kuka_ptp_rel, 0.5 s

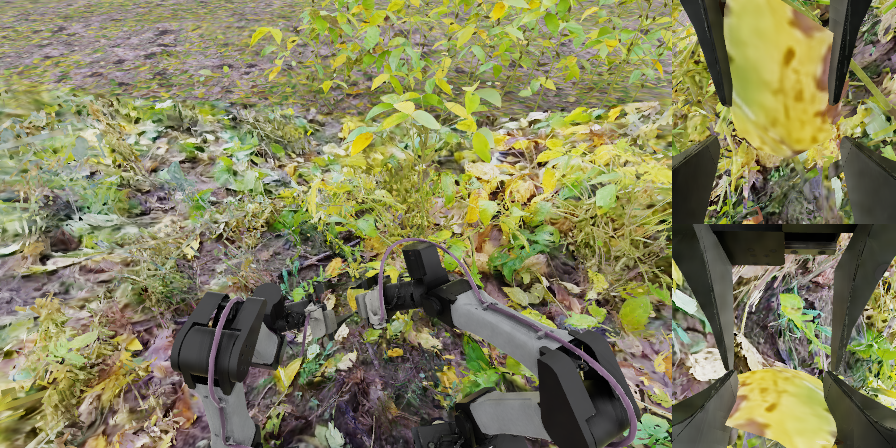R joints 18 68 38 -12 -48 -80, 274 -34 285, 26 86 -44, 74 12 67, 51. L joints -18 101 24 77 64 43, 295 -12 260, 15 -99 0, -73 -11 -68, 71. Camera -197 80 987, 71 -10 -69, -14 -99 0

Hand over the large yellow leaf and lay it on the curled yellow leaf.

R: PTP_REL {A1 -0.03, A2 -0.10, A3 0.03, A4 -0.04, A5 0.13, A6 0.00}
R: GRIP(43.8)
L: PTP_REL {A1 -0.05, A2 -0.10, A3 -0.21, A4 0.18, A5 -0.05, A6 0.34}
L: GRIP(45.8)
